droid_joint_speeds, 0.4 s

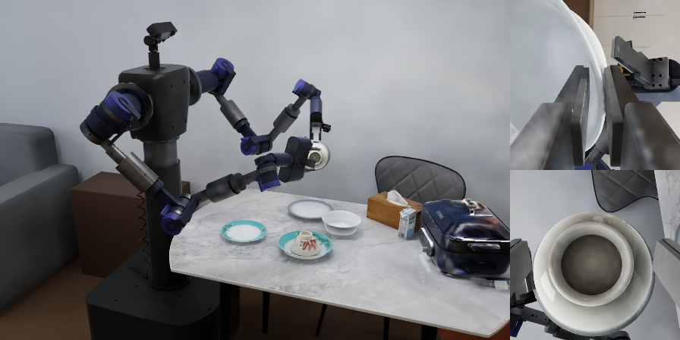R joints 134 -93 -71 -78 56 83 39, 612 -32 341, 32 92 -24, -20 -18 -96, 69. L joints 35 100 -93 -88 -44 92 -55, 599 44 385, 23 -89 -39, 8 -38 92, 8. Camera 983 -1675 907, -32 88 -34, 94 34 0

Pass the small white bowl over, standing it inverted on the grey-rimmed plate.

[0.00, -0.01, -0.01, 0.00, -0.01, -0.01, 0.00, 0.24, 0.00, 0.00, 0.00, 0.00, 0.00, 0.00, 0.00, 1.00]
